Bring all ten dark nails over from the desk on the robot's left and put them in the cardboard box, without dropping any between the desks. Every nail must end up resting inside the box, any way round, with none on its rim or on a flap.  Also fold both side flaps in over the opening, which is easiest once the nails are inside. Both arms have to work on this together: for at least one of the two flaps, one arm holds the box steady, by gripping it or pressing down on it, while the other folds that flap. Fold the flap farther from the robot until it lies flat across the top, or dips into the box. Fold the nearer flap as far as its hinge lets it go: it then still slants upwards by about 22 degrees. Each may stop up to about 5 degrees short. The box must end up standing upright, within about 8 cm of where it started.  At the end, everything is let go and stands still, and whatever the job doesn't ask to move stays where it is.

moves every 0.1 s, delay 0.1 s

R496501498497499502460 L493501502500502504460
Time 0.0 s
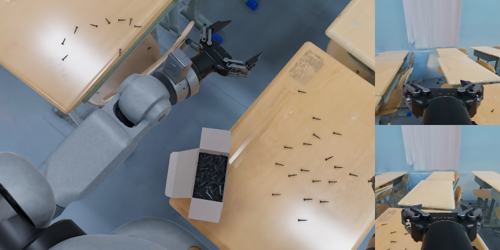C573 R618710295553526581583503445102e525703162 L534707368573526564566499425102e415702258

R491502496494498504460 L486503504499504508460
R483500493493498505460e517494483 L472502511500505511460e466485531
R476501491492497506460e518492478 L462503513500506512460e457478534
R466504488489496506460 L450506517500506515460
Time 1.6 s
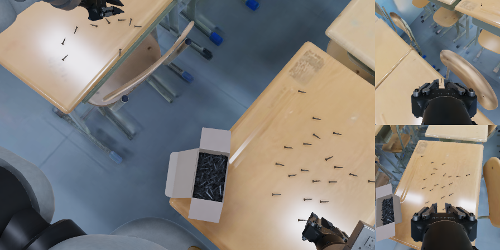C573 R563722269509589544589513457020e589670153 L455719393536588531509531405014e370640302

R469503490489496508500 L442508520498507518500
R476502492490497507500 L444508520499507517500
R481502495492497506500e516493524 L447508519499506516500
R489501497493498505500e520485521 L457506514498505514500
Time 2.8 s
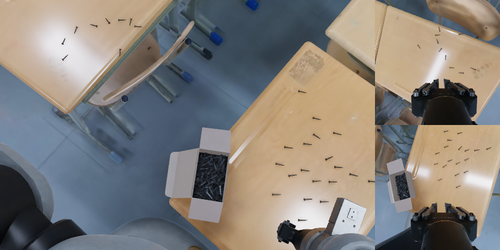C573 R550724264492597524590517460020e601664169 L422723404501597524477524405014e375627314

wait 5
L505504504499495498500
L510508508498491497500
L519515518497488496500
L526521525496485495500
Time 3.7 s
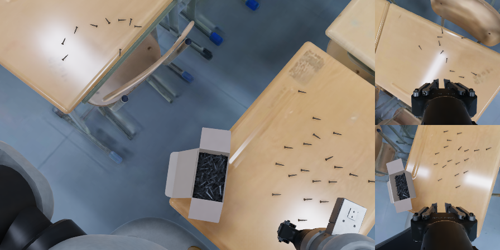C573 R550724264492597524590517460020e601664169 L426727405503598521487521403014e380623319

L528528533496483497500
L531534538496482497500
L530533537496483497500
L526529536496482496500
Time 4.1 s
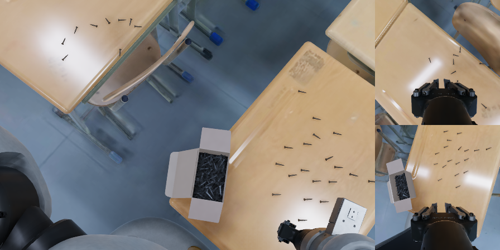C573 R550724264492597524590517460020e601664169 L443739417507599514512513402014e403615338

L521522532497483496500
L516516527497484496500
L508510519498486497500e534516508
L504505514499488497500e525510505
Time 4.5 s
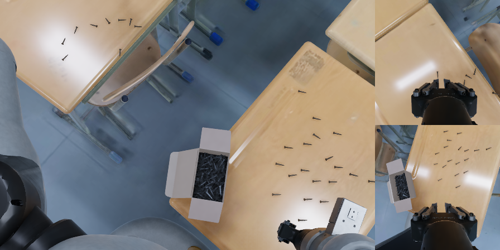C573 R550724264492597524590517460020e601664169 L454749427513599510538504408014e424624347

L498501508499494499500
L497500504
hold
hold
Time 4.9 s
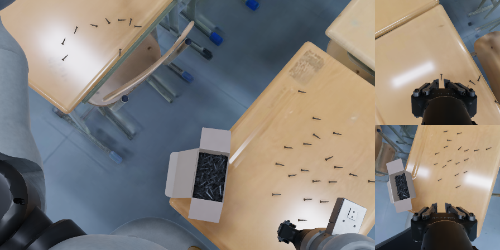C573 R550724264492597524590517460020e601664169 L453749429513599510543503410014e429626348

hold
hold
hold
hold
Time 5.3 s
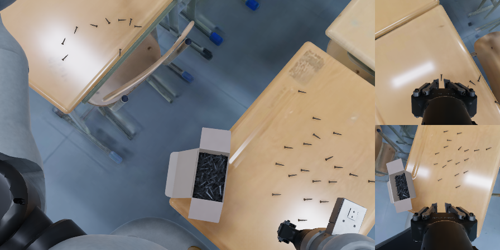C573 R550724264492597524590517460020e601664169 L453749429513599510543503410014e430627348

hold
L502506500
L504513501
L505515502
L504514504
L502510504
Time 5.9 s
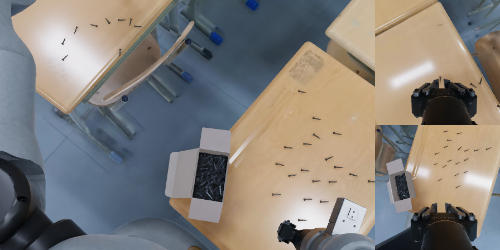C573 R550724264492597524590517460020e601664169 L455754429513599509543503410014e433631348

L500506502e510502501
L500501502e507497501
L496499503
L500498503
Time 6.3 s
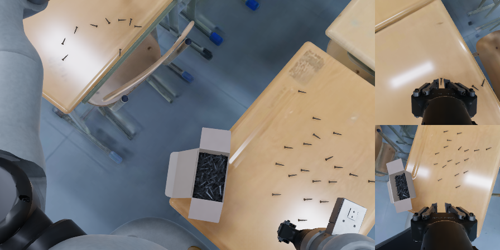C573 R550724264492597524590517460020e601664169 L455757429513599509543503410014e437633348

hold
hold
L501500501
L501501501
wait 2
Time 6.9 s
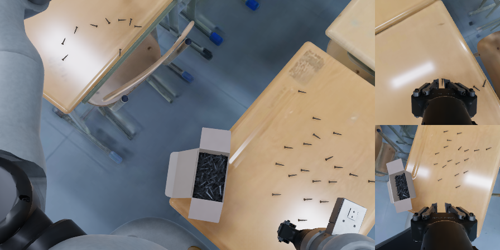C573 R550724264492597524590517460020e601664169 L455757430513599510543503410014e437634348

hold
hold
L500501499
L500502500
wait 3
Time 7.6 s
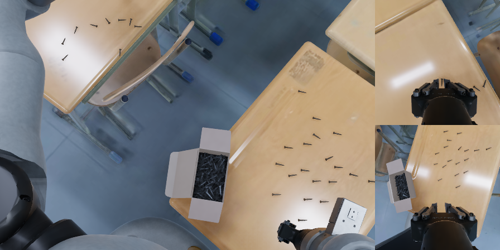C573 R550724264492597524590517460020e601664169 L455757430513599509543503410014e438634348

hold
hold
L499501500
L499502500
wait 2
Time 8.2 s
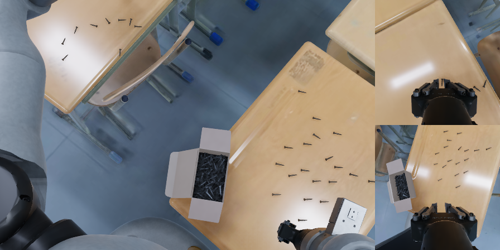C573 R550724264492597524590517460020e601664169 L455757430513599510543503410014e438634348

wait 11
L500502499
L500502499
L500502499
L500502499
L499502499
L499502499
L500502499
L500502499
L500502499
L499502499
L499502499
L500502499
L500502499
L499502499
L500502499
L500502499500500501494
L500502499500500501494
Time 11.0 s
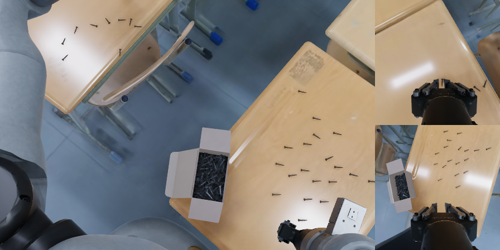C573 R550724264492597524590517460020e601664169 L455757430513599510543503410013e439634348

L499502499500500501487
L499501499500500500491
L499500499500500500495
L499499499500500500495
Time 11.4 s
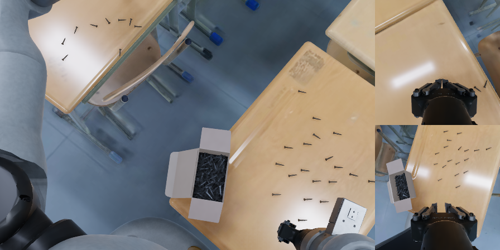C573 R550724264492597524590517460020e601664169 L455758430513599510543504410006e439634348

L499499499500500500495
Le504496501
Le505497501
hold
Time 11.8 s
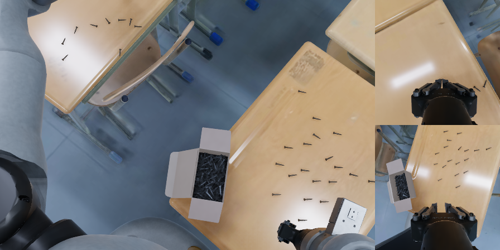C573 R550724264492597524590517460020e601664169 L455758430513599510543504410006e439633348

hold
hold
hold
hold
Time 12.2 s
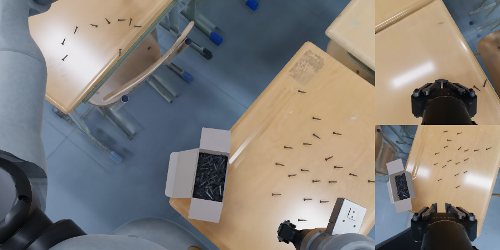C573 R550724264492597524590517460020e601664169 L455758430513599510543504410006e439632348

L501491501
L502483500
L503468496
L504459489499501500495
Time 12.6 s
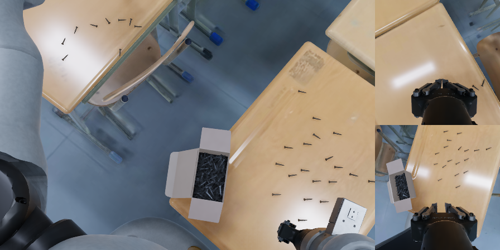C573 R550724264492597524590517460020e601664169 L455752430512599511543504410006e437626348

L516459468499505499495
L524465448499507499495
L533482430497509498495
L535495425496511498495e480466488
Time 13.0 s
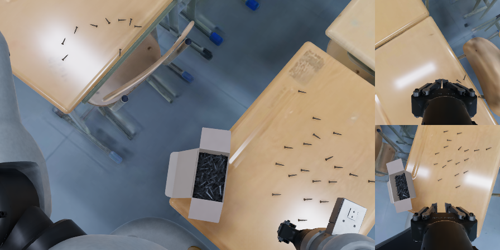C573 R550724264492597524590517460020e601664169 L460736419513599511537506407006e425606346

L532501424496511499495e488473490
L530501427498512499495
L530501427498512498495
L530501426497512499495
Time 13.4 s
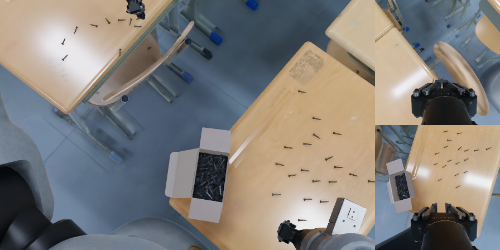C573 R550724264492597524590517460020e601664169 L474735388516598507521503402006e419595341

L530500428498513499495e510481497
L530500430498514499495e518480499
L527500429498514499495
L528500429498513499495
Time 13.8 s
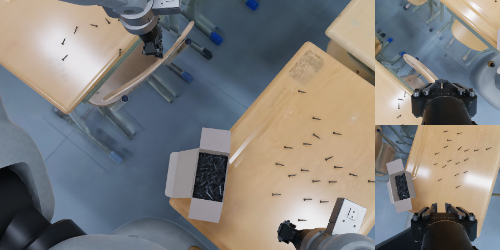C573 R550724264492597524590517460020e601664169 L485735364518598503505502400006e421589340

L530498429498513499495e527489502
L529499429498513499495e535489503
L527500430498513499495
L527500429498512499495
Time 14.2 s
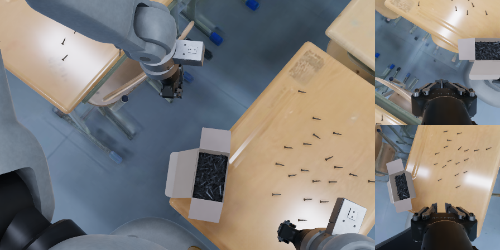C573 R550724264492597524590517460020e601664169 L499735334520598498484501401006e434586342

L527501430498511499495
L526501430498511500495e554500501
L523506437499510500495e560503499
L522511445499509499495
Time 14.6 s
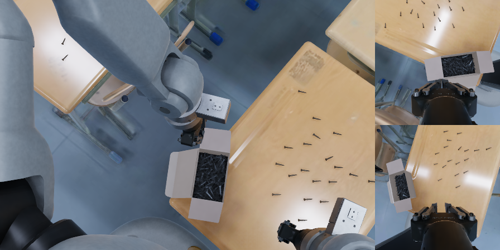C573 R550724264492597524590517460020e601664169 L509735311520598495472501404006e449588343

L513519460499506500495
L510523473499505500495
L505520488
L504514497e516508498
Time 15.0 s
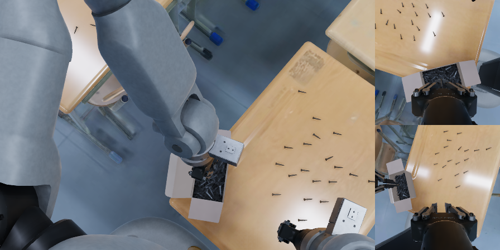C573 R550724264492597524590517460020e601664169 L515743296520598492463500407006e465594343

L502507501e510501497
L500503502
hold
hold
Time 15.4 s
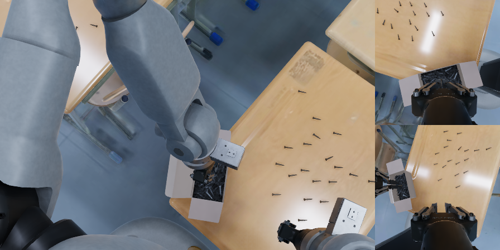C573 R550724264492597524590517460020e601664169 L515745296520598492463500407006e469596343

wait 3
L500499500500500500514
L500499500500500500509
L499492501500500500506
L497485502
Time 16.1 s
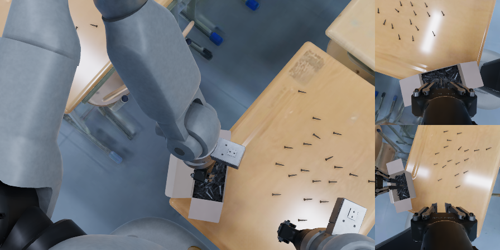C573 R550724264492597524590517460020e601664169 L516744296520598492463500407014e466594342

L487479513500496500500
L478476522500491500500
L465482536500486501500e447477499
L456489545499483501500e437482498
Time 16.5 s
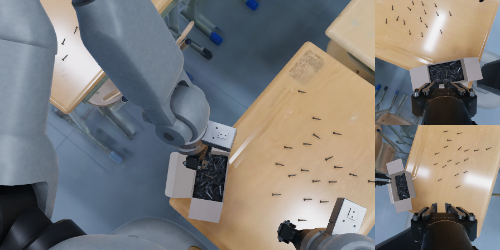C573 R550724264492597524590517460020e601664169 L509737303521598494472500404014e455588342

L452496551500479501500
L453499552500477500500
L453500552500475500500
L454500555500473501500
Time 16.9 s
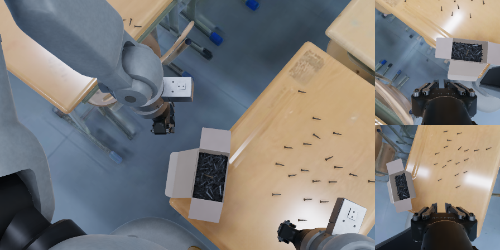C573 R550724264492597524590517460020e601664169 L489735324521598499503499400014e429583340

L454500554500472501500
L453500557501471501500
L452500555501471501500
L452500556501471501500
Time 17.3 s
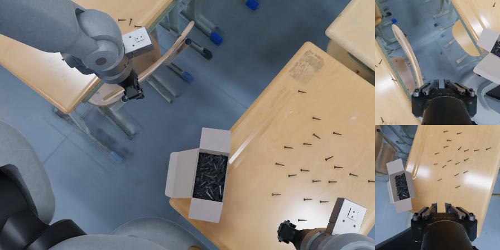C573 R550724264492597524590517460020e601664169 L470735345518598507543498410014e411583333

L452500556500472501500
L452500558501473501500
L451500559501474501500e485506494
L450500557501474501500e488509497
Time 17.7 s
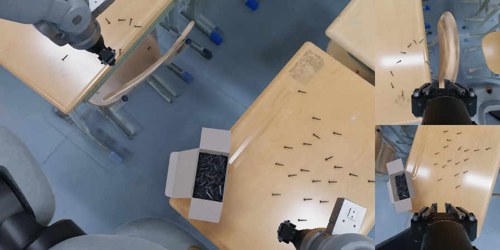C573 R550724264492597524590517460020e601664169 L448736369512598513578498438014e403584329

L451502558501476501500
L451504557501479501500
L456514551501481501500
L463522544501483501500
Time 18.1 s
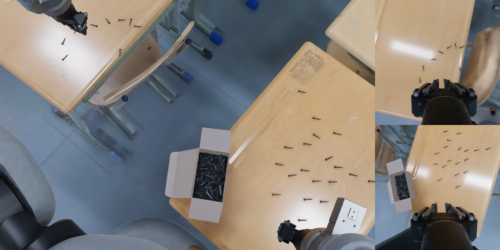C573 R550724264492597524590517460020e601664169 L431738387507598516593499463014e399590330

L475528528500491500500e504529513
L485529518501497500500e512522514
L492521509
L497514503
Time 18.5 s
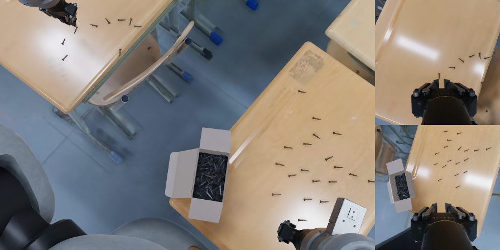C573 R550724264492597524590517460020e601664169 L422749397505598517596500473014e400600334

L500506502
L500502501e507499504
Le507497503
hold
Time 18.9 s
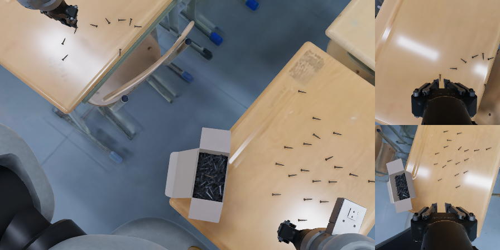C573 R550724264492597524590517460020e601664169 L422751398505598518596499474014e401602336

hold
hold
hold
L500505503
L501510506
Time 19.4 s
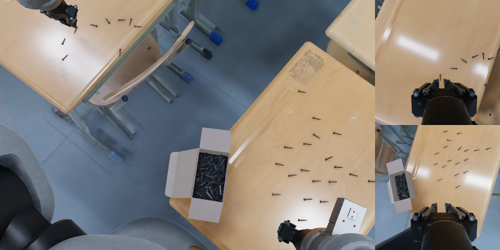C573 R550724264492597524590517460020e601664169 L422751398505598517596500474014e402602336

L502512507
L502511507e519506511
L501508505e517503509
L499506503
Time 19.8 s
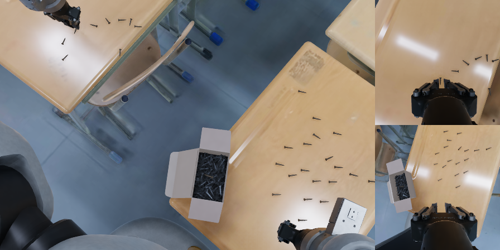C573 R550724264492597524590517460020e601664169 L423756400505598517597499474014e406605339

L499504501
L502502501
L502502500500500500495
L501502499500500500495e510499504
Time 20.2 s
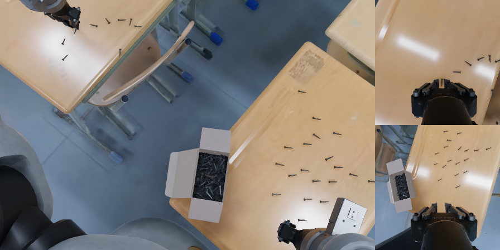C573 R550724264492597524590517460020e601664169 L422757401505598518597500474013e409606340

L500500500
L500500500
hold
hold
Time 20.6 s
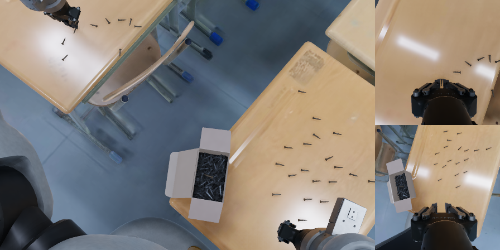C573 R550724264492597524590517460020e601664169 L422757401505598517597500474009e411605341

L502500500
L503501500
L504502499
L503501499500500499491
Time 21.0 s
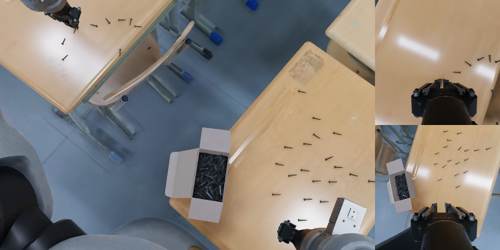C573 R550724264492597524590517460020e601664169 L423757401505598518596500474008e411605341

L501501498500500499492
L500500498500500500495
L500499498500500500495e506496502
L500499499500500500495e506497502
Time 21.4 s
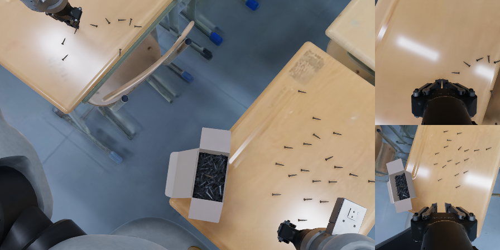C573 R550724264492597524590517460020e601664169 L423758401505598518597499474006e411605341

hold
hold
hold
L500491500
L500483500
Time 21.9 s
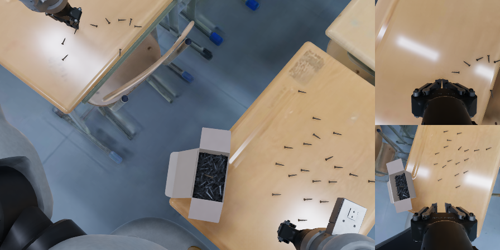C573 R550724264492597524590517460020e601664169 L423757401505598518597500474006e412604341

L504469495499502500495
L507459489499504500495
L523459474500510499495
L535464457500515499495
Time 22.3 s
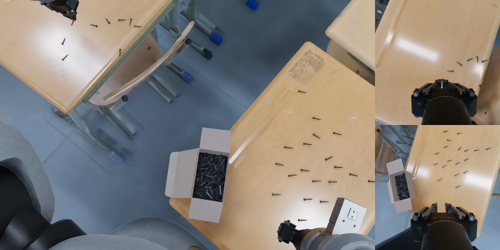C573 R550724264492597524590517460020e601664169 L426743399506598518595500469006e410593337

L545480443499519499495
L548493440498521500495
L548501436498523500495
L550500440499525499495e500494496
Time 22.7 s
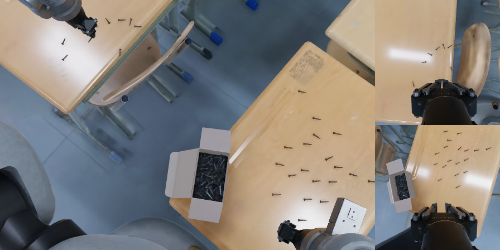C573 R550724264492597524590517460020e601664169 L445735377512598516580500440006e413579333

L551500439498526499495e498499498
L552500440499526498495
L550500441499527499495
L548500439499528499495
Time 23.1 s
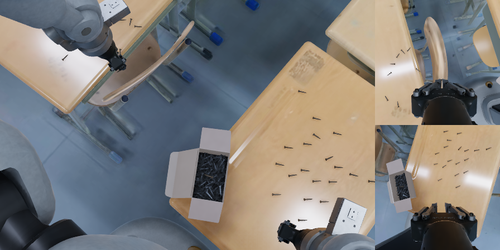C573 R550724264492597524590517460020e601664169 L463735357517598511556500417006e416578333

L549500441499528499495e515508510
L548500440499528499495e518512512
L548499441499527499495
L547500441499526500495
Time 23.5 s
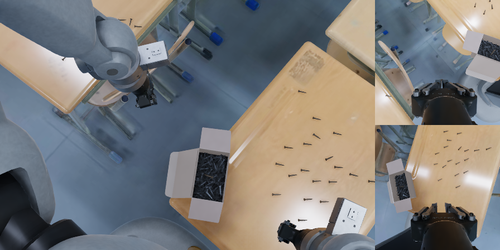C573 R550724264492597524590517460020e601664169 L484735334521598503518499402006e426580337

L547501442499525500495
L546501442500524500495e551513509
L542506448500521499495e550518507
L538511453499519499495
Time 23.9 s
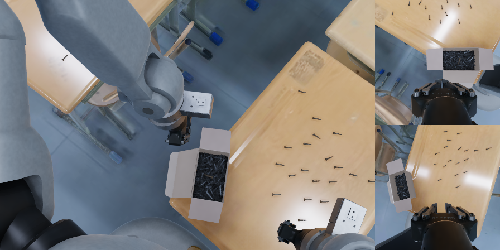C573 R550724264492597524590517460020e601664169 L503735312521598496483499401006e447584341

L527518469500515500495
L520523481501511499495
L510520492500505499495
L505514498
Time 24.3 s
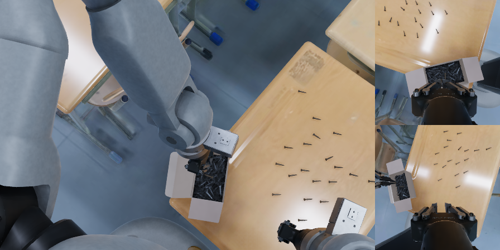C573 R550724264492597524590517460020e601664169 L513743299520598491464499407006e464591342

L503507501
L502502501
L502500501
hold
